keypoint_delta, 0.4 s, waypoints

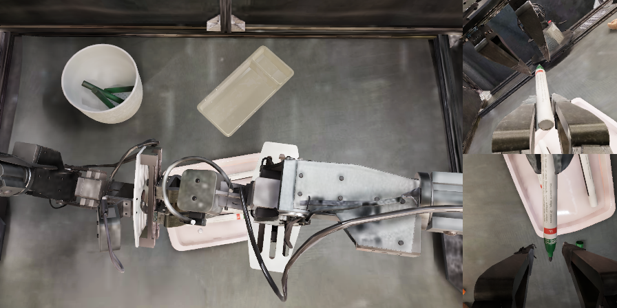R 61 562 56, -1 100 -1, 14 1 99, 25. L -20 578 69, 99 -3 -17, -12 57 -81, 12. Camera 703, 1 97 25, 100 -1 0

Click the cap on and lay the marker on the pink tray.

R553491525500501496502500505 L500500500502501519496500482
